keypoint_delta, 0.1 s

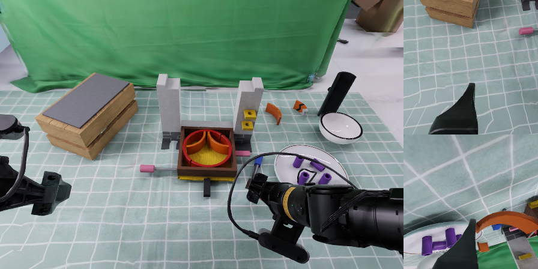R 159 453 253, -4 83 56, -92 -24 29, 75. L -247 336 197, 6 86 51, 99 0 -12, 83. Camera 517, 2 73 69, 100 -3 0

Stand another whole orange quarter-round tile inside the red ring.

R508477491434504494531502496 L500500500496501500505501499
